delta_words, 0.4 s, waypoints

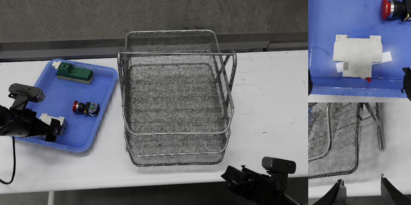R 202 662 258, -41 52 75, 85 52 10, 40. L -308 648 381, 7 89 46, 98 3 -22, 100. Camera 735, 0 82 58, 100 0 0

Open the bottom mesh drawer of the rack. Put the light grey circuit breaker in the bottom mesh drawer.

R left 10 up 4 away 9 tipaway 1 tipleft 2 close 1 L right 4 up 11 away 6 cw 1 tipright 3
